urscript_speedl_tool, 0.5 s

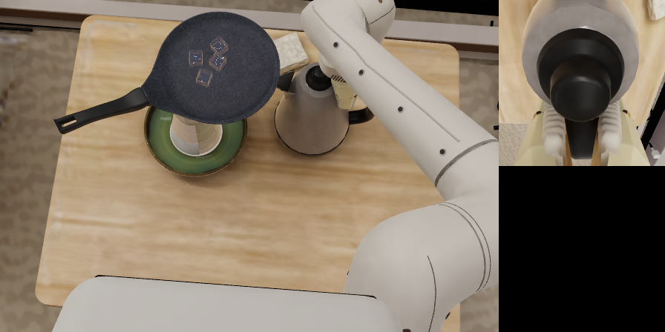R 173 1136 487, 11 99 -1, 5 1 100, 43. Camera 1333, 0 96 29, 100 0 0

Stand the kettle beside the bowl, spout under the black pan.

speedl(in_tool([0.061, 0.003, 0.024, 0.00, 0.00, 0.00]), a=5)
rq_move(255)
